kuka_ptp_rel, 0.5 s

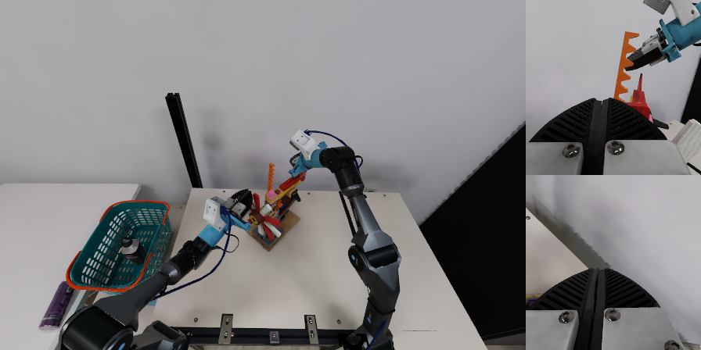R joints 16 112 -133 7 65 -32, 516 -95 327, 69 34 -64, 63 -71 30, 0. L joints -24 76 -35 18 -46 -24, 363 71 303, 80 -58 16, -60 -78 16, 0. Camera -87 36 853, 70 -2 -71, 1 -100 3

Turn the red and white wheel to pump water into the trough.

R: PTP_REL {A1 0.69, A2 -0.08, A3 0.70, A4 0.56, A5 -0.06, A6 -0.65}
